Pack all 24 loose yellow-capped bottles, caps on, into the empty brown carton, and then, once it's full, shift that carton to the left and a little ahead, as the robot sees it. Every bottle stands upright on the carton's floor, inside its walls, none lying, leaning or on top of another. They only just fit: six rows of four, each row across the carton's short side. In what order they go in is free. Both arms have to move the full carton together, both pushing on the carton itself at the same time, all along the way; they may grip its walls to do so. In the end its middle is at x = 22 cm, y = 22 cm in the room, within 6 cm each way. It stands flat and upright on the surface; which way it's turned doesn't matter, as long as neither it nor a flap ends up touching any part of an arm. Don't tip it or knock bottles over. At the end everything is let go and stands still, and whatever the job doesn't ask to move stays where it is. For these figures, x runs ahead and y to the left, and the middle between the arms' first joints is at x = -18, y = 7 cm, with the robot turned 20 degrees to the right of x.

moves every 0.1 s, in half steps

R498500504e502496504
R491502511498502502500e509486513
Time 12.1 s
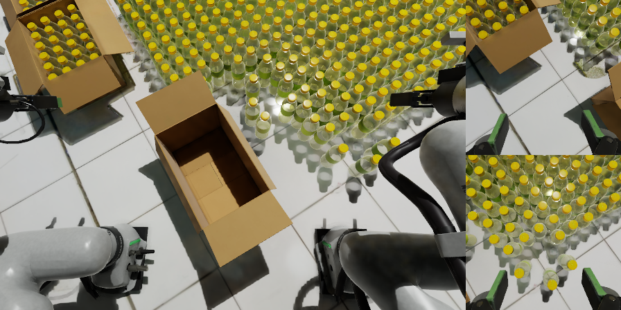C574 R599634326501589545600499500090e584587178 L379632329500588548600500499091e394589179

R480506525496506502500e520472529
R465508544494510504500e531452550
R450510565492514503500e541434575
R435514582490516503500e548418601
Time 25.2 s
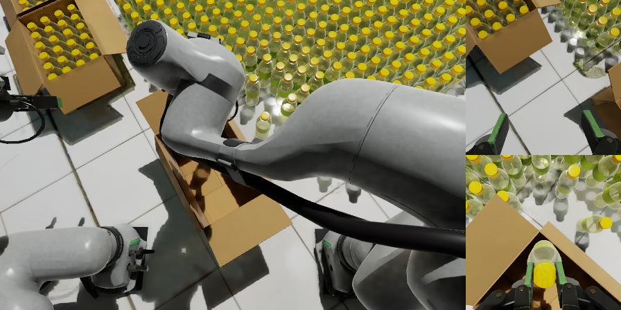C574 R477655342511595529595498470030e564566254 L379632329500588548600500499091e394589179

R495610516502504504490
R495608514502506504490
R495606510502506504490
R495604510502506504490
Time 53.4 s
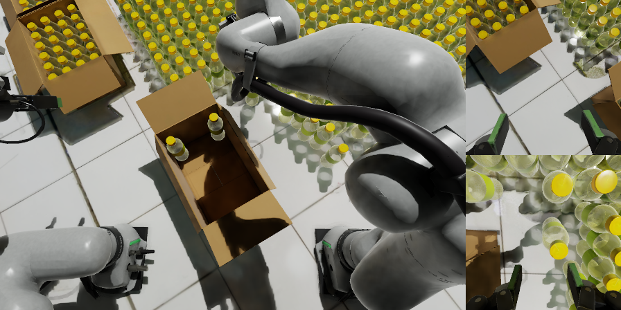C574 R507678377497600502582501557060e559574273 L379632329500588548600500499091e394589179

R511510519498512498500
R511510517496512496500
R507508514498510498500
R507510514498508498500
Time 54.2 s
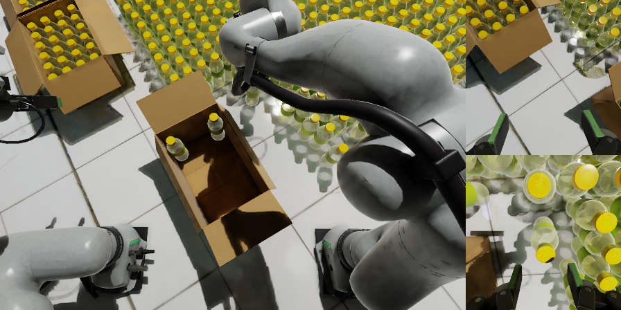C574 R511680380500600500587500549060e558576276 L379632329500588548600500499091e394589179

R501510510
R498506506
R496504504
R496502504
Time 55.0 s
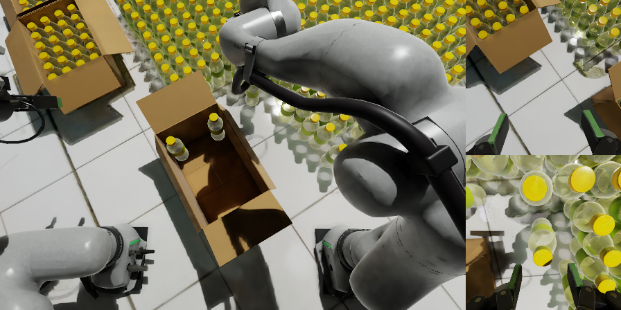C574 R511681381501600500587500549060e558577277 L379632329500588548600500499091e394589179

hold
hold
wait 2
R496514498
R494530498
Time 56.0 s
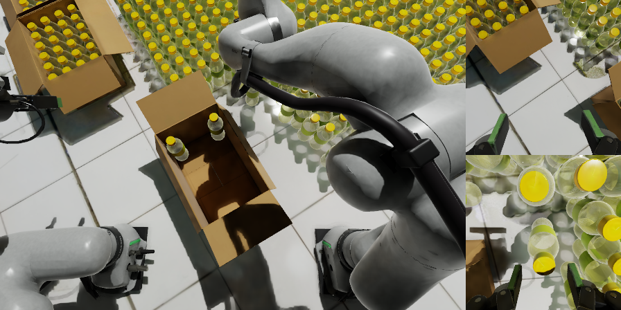C574 R511687380502600498588500548060e556579279 L379632329500588548600500499091e394589179

R496532504
R496528502
R496526500506498504500
R498522500504498504500
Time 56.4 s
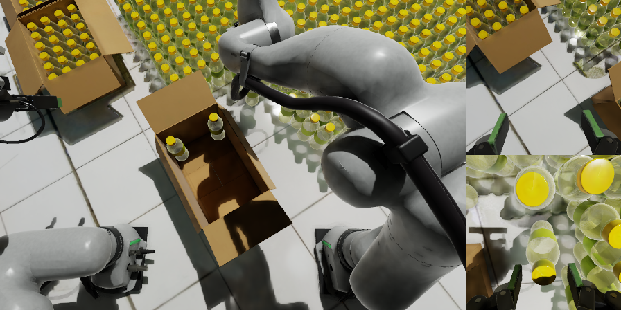C574 R511691381502600498588499548060e555580280 L379632329500588548600500499091e394589179

R498518498
R498512498
R498508498506498504460
R498506498506498504460
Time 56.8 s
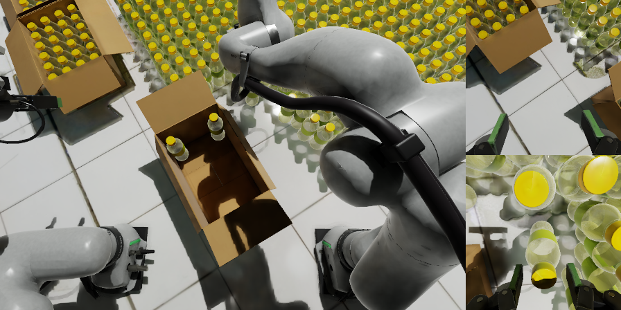C574 R511692381502600498588499547053e554581280 L379632329500588548600500499091e394589179

R498506498504498504460
R498504494504498502460
R498500494502498502461
R498496494502498502470
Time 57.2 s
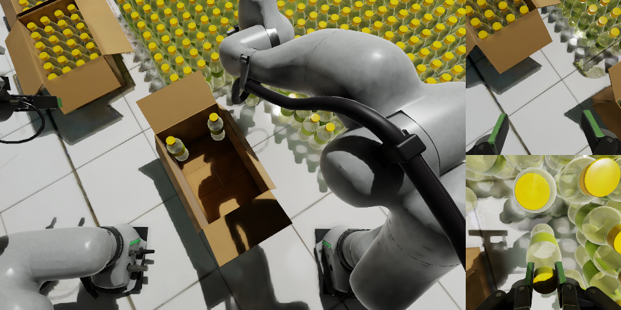C574 R511693381501600500588499548030e554580280 L379632329500588548600500499091e394589179

R500496494500498502470
R500496494500498500470
R500496496
hold
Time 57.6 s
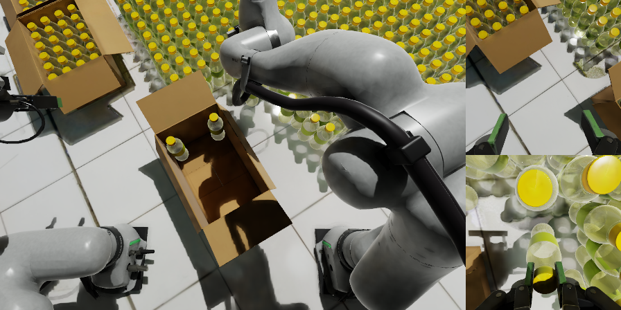C574 R510693381500600500588500548030e555580280 L379632329500588548600500499091e394589179

hold
hold
R504478500
R504460500
R500426496
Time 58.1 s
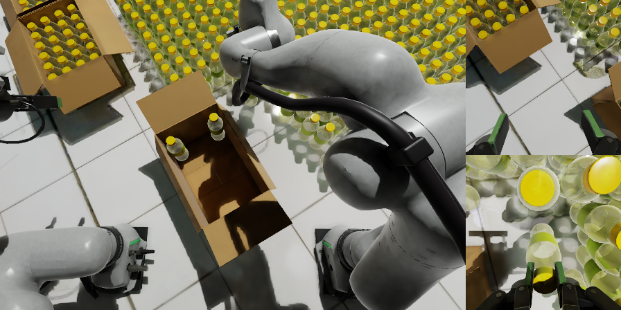C574 R510692380500600501587500548030e556579279 L379632329500588548600500499091e394589179

R499398492
R489364485
R481342481
R472332474
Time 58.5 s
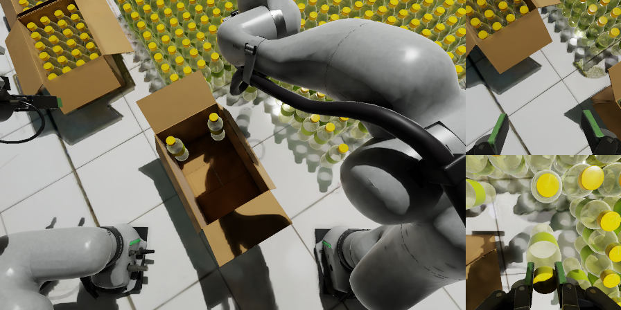C574 R508675378498600500586501550030e559575274 L379632329500588548600500499091e394589179

R464332470500506496490
R460336465500506496490
R458340465500506494490
R454344465500506494490
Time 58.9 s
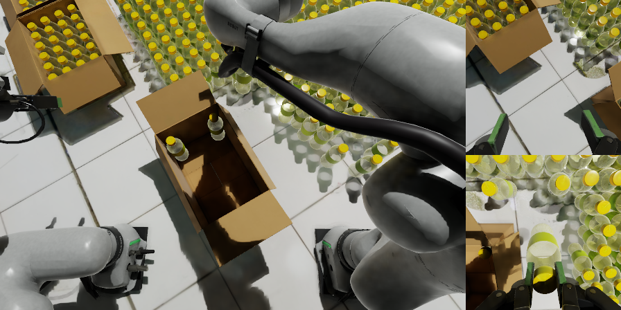C574 R502651371497600500586502551030e563570268 L379632329500588548600500499091e394589179

R452346463500506494490
R439358454500506494490
R427372445501508492490
R421414443501508492490
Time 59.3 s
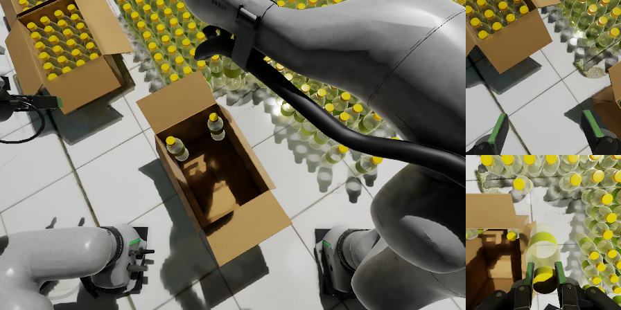C574 R493631362497600499586503551030e563569264 L379632329500588548600500499091e394589179

R421452443501508492490
R427486447501508492490
R431504450501508492490
R433514452502508494490
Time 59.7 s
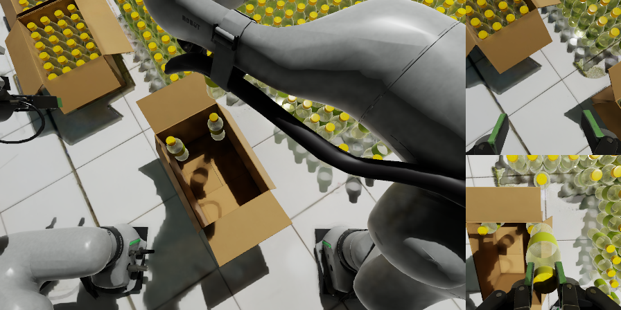C574 R481628352498600499586503551030e561569262 L379632329500588548600500499091e394589179

R433518452502508494490
R433524452502508494490
R431526454504506494490
R427528455504506496490
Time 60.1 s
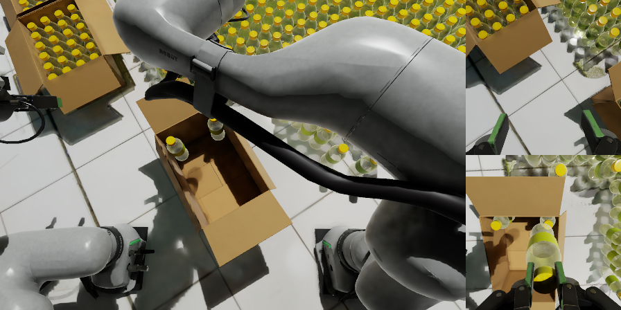C574 R471631342499600498586502551030e558569261 L379632329500588548600500499091e394589179

R427530457504508496490
R428528461506508498490
R434526468506508498490
R445522477506508498490
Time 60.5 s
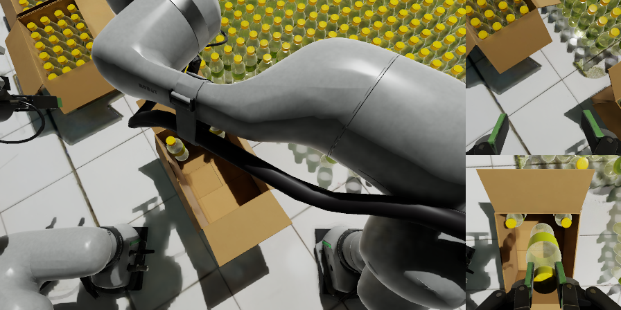C574 R462635334499600498586502551030e556570260 L379632329500588548600500499091e394589179

R455518483504508498490
R463516490504508498490
R466514496504508498490
R468514498506508498490
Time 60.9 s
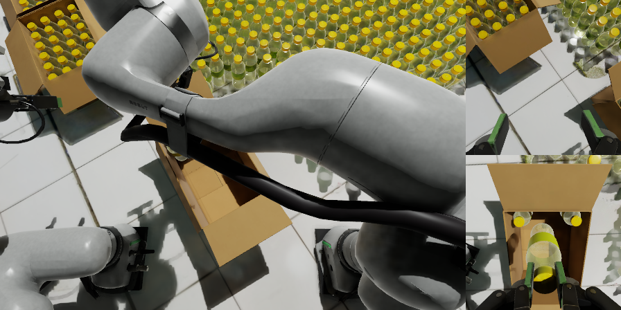C574 R457637329499600498586502551030e554571259 L379632329500588548600500499091e394589179

R474510502506508498490
R478512505506506498490
R480512507504506498490
R482516507504506498490
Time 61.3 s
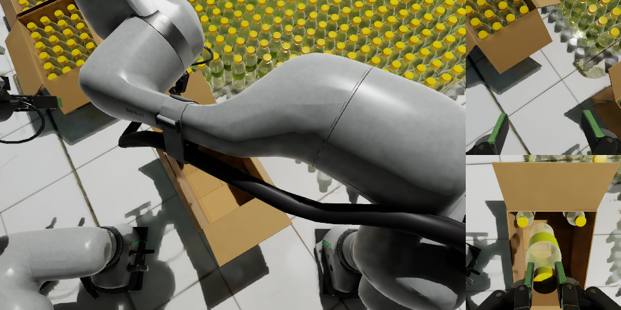C574 R455638328499600498586502551030e553571259 L379632329500588548600500499091e394589179

R480516507504508498490
R480516505504508498490
R482512507504508498490
R485506509504506498490
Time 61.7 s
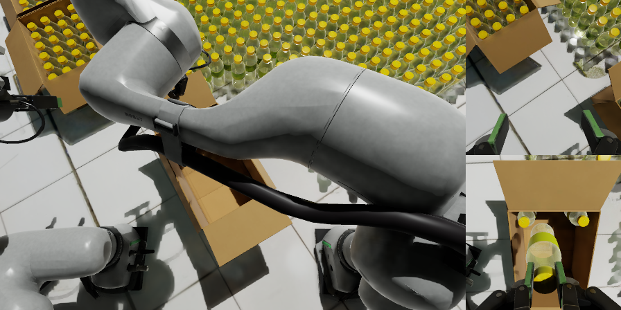C574 R454640327500600498586501551030e553571259 L379632329500588548600500499091e394589179

R487504511506506498490
R487502513506508498490
R487502513506508498490
R489502511504506498490
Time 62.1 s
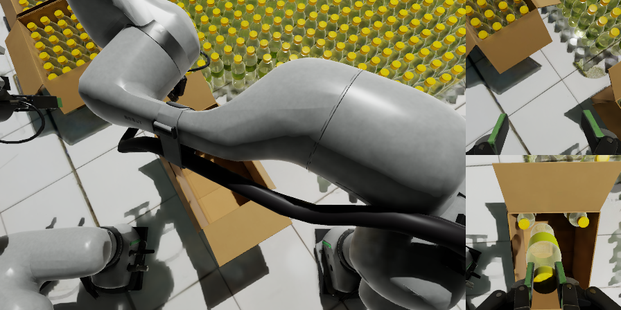C574 R454641327500600499587500549030e552571259 L379632329500588548600500499091e394589179

R491500509
R493498510
R496496508
R498496506
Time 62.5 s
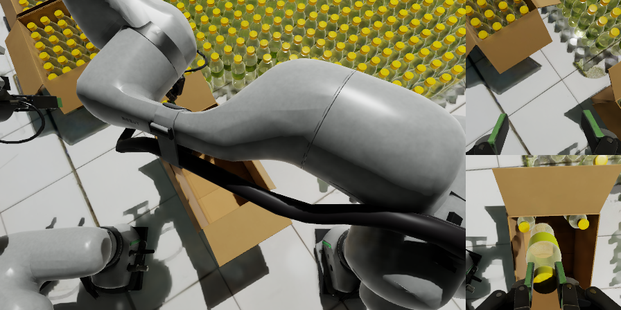C574 R453641328500600500588500548030e551572260 L379632329500588548600500499091e394589179

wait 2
R504500496
R504500496
R504500496
R506500496
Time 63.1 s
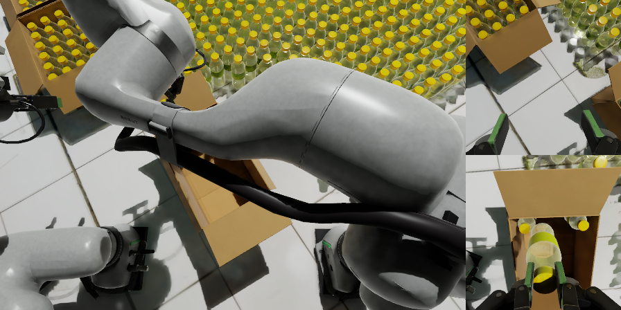C574 R452641329500600501588500548030e551572260 L379632329500588548600500499091e394589179

R504500496
R504500496
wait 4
R502512502
R504524506
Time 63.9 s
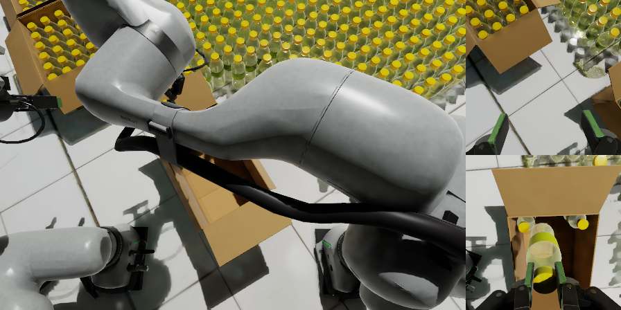C574 R453641329501600500588499548030e551572260 L379632329500588548600500499091e394589179

R504548506
R501568508
R497588512
R493600514
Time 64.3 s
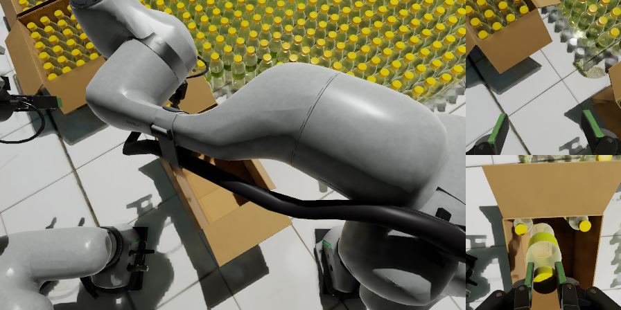C574 R453649329502600499588498548030e550573261 L379632329500588548600500499091e394589179

R493606514
R495606514
R497604512
R499604510
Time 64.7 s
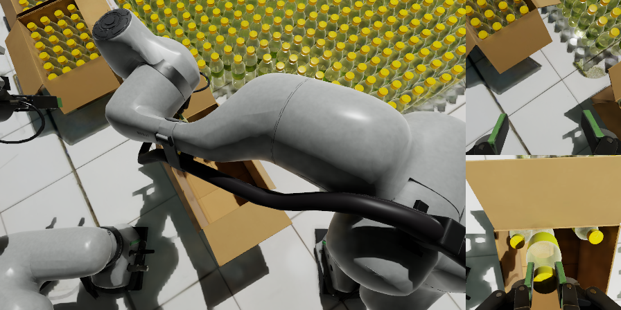C574 R452664330503600499588498548030e547575262 L379632329500588548600500499091e394589179

R501602508
R502600506
R502572506
R502566504502498506490
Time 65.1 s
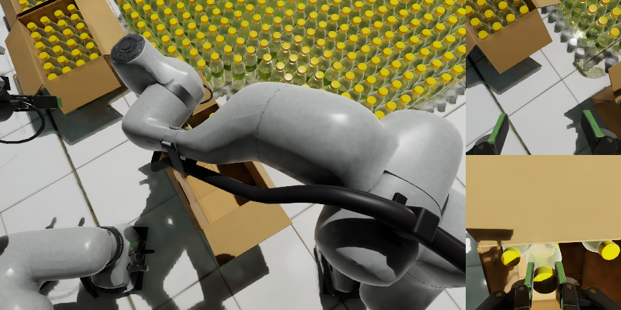C574 R452678330503600499588498548030e544577264 L379632329500588548600500499091e394589179

R500558504502498506490
R500552504502498506490
R500548504
R500544502
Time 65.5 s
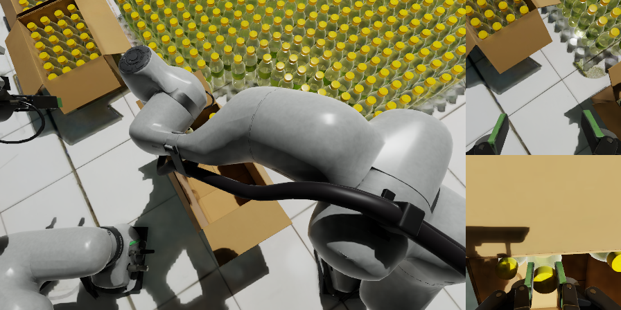C574 R452685331503600500588498548030e543579265 L379632329500588548600500499091e394589179

R500538502
R500530502
R500526502
R500526502
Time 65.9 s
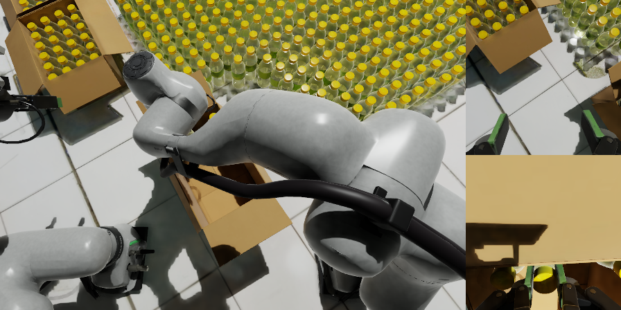C574 R452689331503600500588498548030e542580266 L379632329500588548600500499091e394589179

R500526502
R502522502
R502520502
R502518502
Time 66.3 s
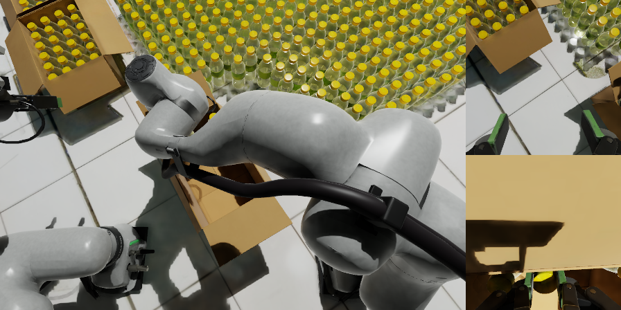C574 R452691331503600500588498548030e541580266 L379632329500588548600500499091e394589179

R500516502
R500512502
R500510502
R500508502
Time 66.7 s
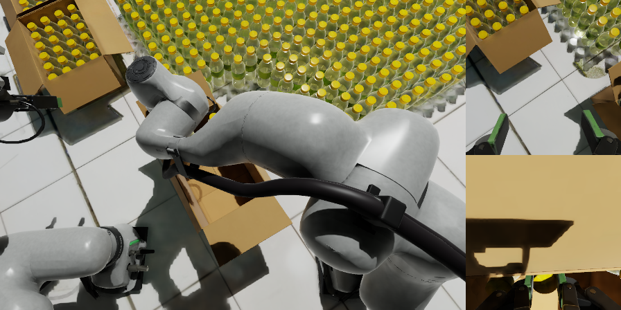C574 R452692331503600500588498548030e541581266 L379632329500588548600500499091e394589179

R500508502
R500508502
R502508500
R502506498
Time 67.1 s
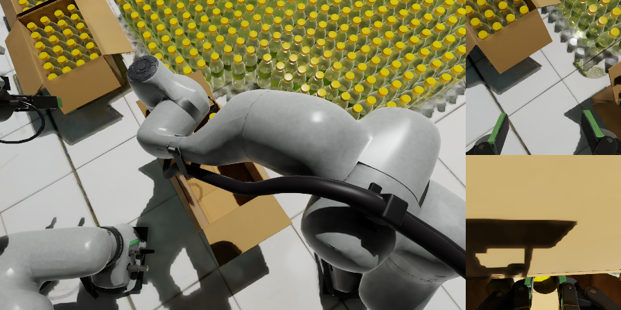C574 R452692331501600500588499548030e541580267 L379632329500588548600500499091e394589179

R502506496
R502506496
R502506496
R502506496
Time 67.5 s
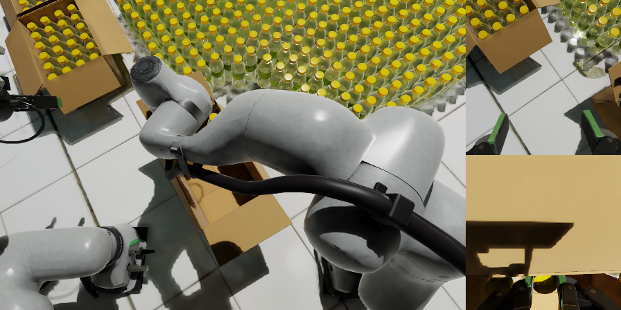C574 R452692331500600501588500548030e542580267 L379632329500588548600500499091e394589179

R500506496
R500506496
R500506496
R500506496498500498514
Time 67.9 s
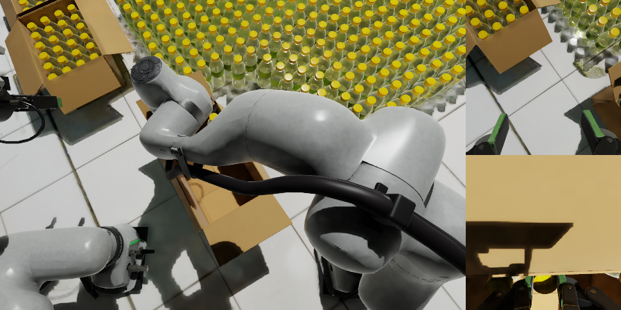C574 R452692331500600501588500548030e542580267 L379632329500588548600500499091e394589179

R500506496498500498508
R502506496498500498508
R500504498
hold
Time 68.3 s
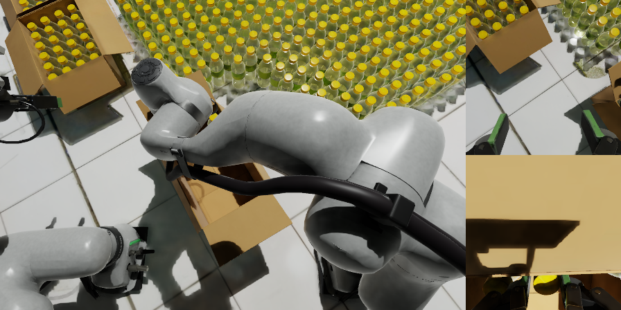C574 R452693330500600500587500549037e542580267 L379632329500588548600500499091e394589179

R498498504
R498498504
R498498504
R498498504
R498498504
hold
R502482500
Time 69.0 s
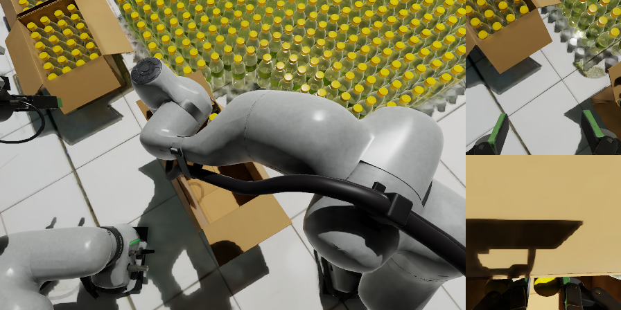C574 R452693331500600501587500549037e542580267 L379632329500588548600500499091e394589179

R504464496
R510432495
R518406493
R522396495500500500522
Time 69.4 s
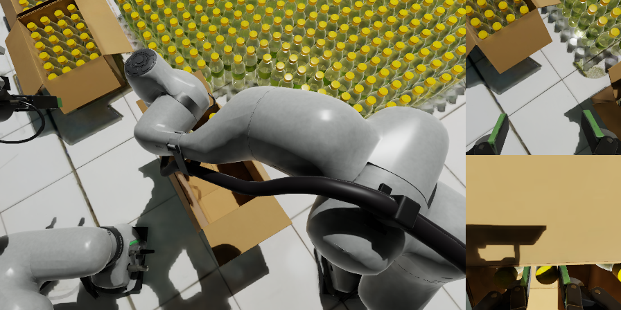C574 R452685332500600500588500548039e543579266 L379632329500588548600500499091e394589179

R526398498500500500522
R528428498500500500520
R528456500498500498511
R524480498
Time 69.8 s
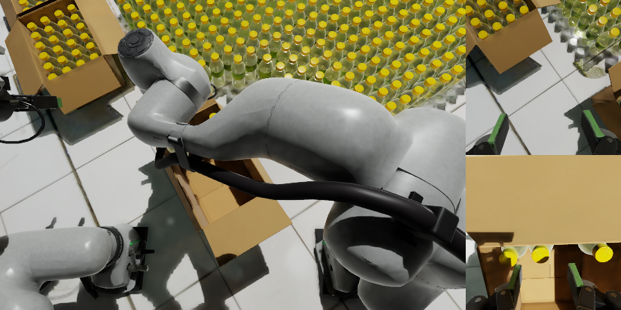C574 R454675333499600501588500548060e547576264 L379632329500588548600500499091e394589179

R520492495
R514494493
R513494491
R511494491
R511494491
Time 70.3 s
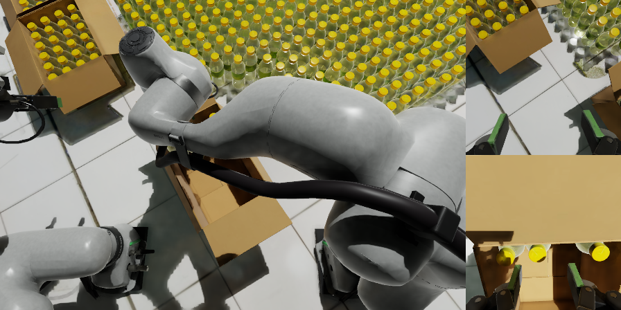C574 R455675333500600500588500548060e547576264 L379632329500588548600500499091e394589179

R510494493
R508494493
R506494494
R506498494
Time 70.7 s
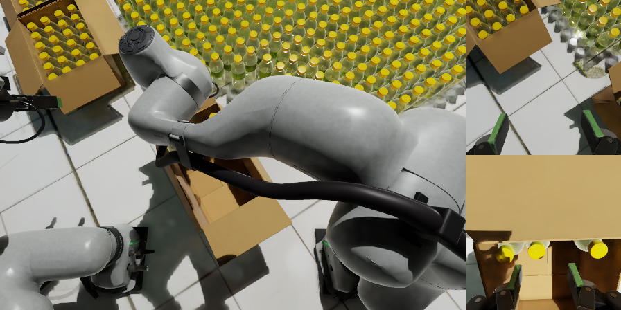C574 R455674333501600500588500548060e548575264 L379632329500588548600500499091e394589179

R504500496
R502502496
hold
hold
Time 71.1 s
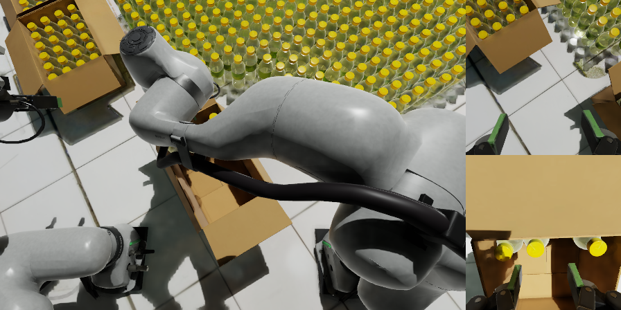C574 R456674332501600499588499548060e548575263 L379632329500588548600500499091e394589179

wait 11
R502502506e502498500
R513502513502496500500e506498500
R529502524502490500500e512494503
R548504537500484500500e520492503
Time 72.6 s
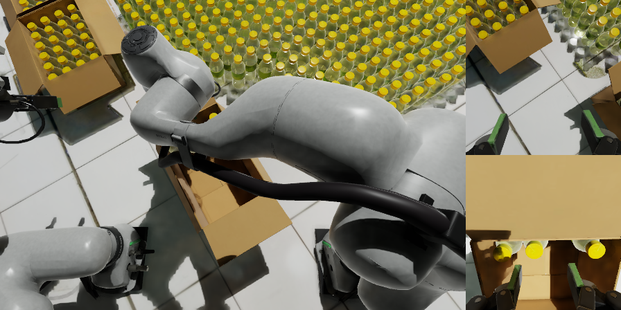C574 R457674333500600500586500551060e549574264 L379632329500588548600500499091e394589179

R569506548500480500500e528488504
R589506558500474500500e536484504
R604506561500470500500e544482503
R616506561500466500500e548480501
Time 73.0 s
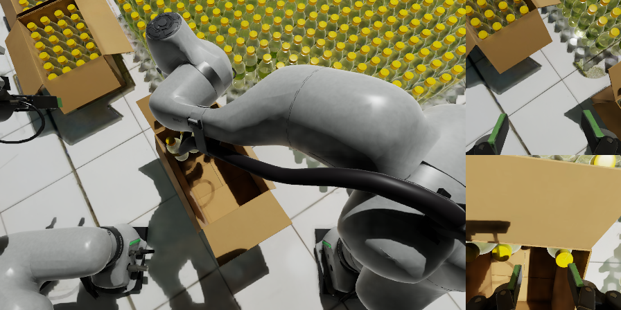C574 R469675343501600500579499561060e553573265 L379632329500588548600500499091e394589179

R626506560500462500500e552478499
R637508559500458500500e554476495
R643510553500456500500e557476492
R649510550500454500500e559476490
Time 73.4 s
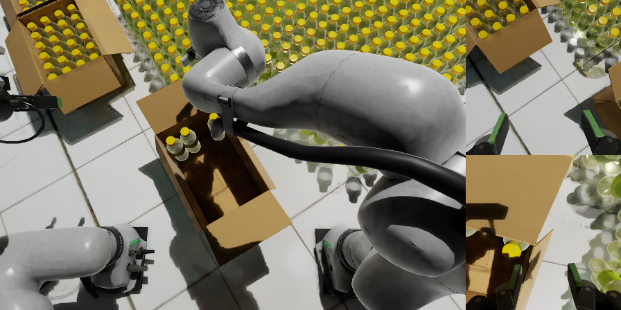C574 R488676353501600500565499576060e560570265 L379632329500588548600500499091e394589179

R652510542500454500500e559478486
R652510534500454502500e557478482
R649510525500454502500e556478477
R643510519500454502500e552480475
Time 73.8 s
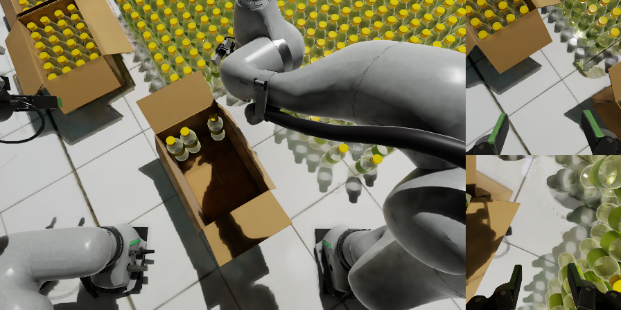C574 R511678360501600500546500589060e567568264 L379632329500588548600500499091e394589179

R636508511500456502500e548482473
R626508506500458502500e546484473
R616508499502462502500e542484473
R602506496502464502500e536486472
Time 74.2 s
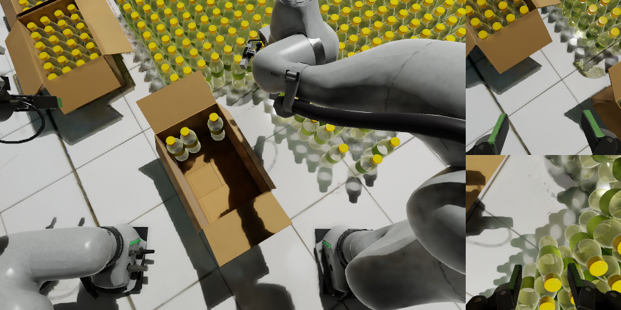C574 R531680362501600499527501596060e573566261 L379632329500588548600500499091e394589179

R589506494502468502500e532488474
R571504492502474502500e525490478
R555502493502480502500e519492481
R536498494502486500500e513494485
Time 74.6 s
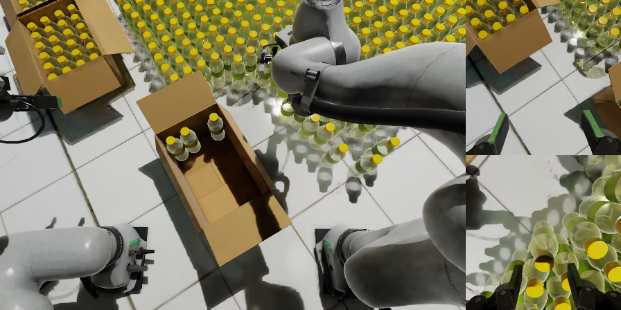C574 R542682361500600499515501599060e577565259 L379632329500588548600500499091e394589179

R518496497502490500500e509496489
R508496499502494500500
R504496502
R504496502
